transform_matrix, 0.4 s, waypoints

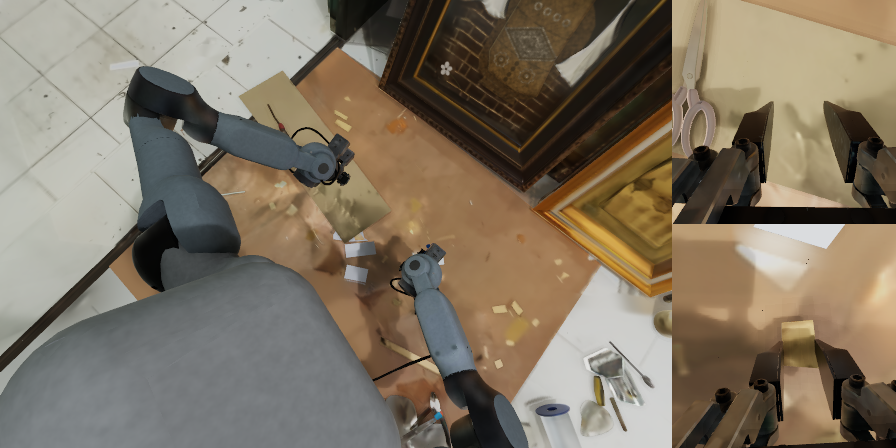R 404 19 32, 16 4 -99, 24 -97 0, 22. L 382 394 134, 34 12 -93, 31 -95 0, 33. Camera 108 11 1199, 15 23 -96, 84 -55 0
right matrix: 0.957 0.244 0.159 0.404 0.239 -0.970 0.045 0.019 0.165 -0.005 -0.986 0.032; gripper: 0.022
left matrix: 0.885 0.313 0.344 0.382 0.291 -0.950 0.116 0.394 0.363 -0.003 -0.932 0.134; gripper: 0.033

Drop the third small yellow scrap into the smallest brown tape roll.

right matrix: 0.956 0.244 0.162 0.405 0.240 -0.970 0.048 0.020 0.169 -0.007 -0.986 0.038; gripper: 0.015
left matrix: 0.885 0.314 0.344 0.382 0.291 -0.949 0.117 0.394 0.363 -0.004 -0.932 0.134
